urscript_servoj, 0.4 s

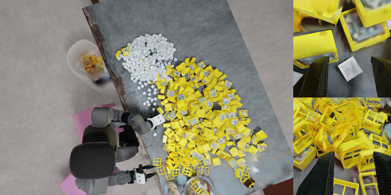R joints 29 -11 6 -46 8 23 2, 235 -145 128, 95 13 -28, 14 -99 2, 29. L joints -12 2 -11 -25 -54 52 79, 278 133 55, 59 33 -74, 48 -88 0, 32. Camera 197 158 1062, 0 9 -100, 100 1 0
servoj([0.5065, -0.1915, 0.0986, -0.8106, 0.1433, 0.3954, 0.0431]) # right
rq_move(166) # right
servoj([-0.2107, 0.0338, -0.1846, -0.4327, -0.9415, 0.9040, 1.3708]) # left
rq_move(155) # left

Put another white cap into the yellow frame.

servoj([0.5065, -0.1939, 0.0996, -0.8103, 0.1453, 0.3950, 0.0409]) # right
rq_move(167) # right
servoj([-0.2061, -0.0281, -0.1749, -0.4342, -0.8765, 0.9211, 1.3626]) # left
rq_move(152) # left
